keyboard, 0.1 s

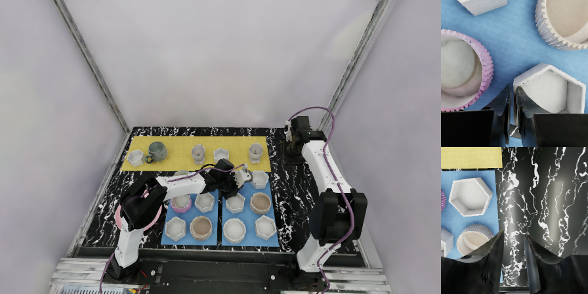R 266 701 501, 1 89 45, 100 0 -2, 24. L 49 847 442, 65 73 19, 29 -1 -96, 4. Camera 885, -2 76 65, 100 2 0

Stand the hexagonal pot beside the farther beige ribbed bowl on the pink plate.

L> r6 x4
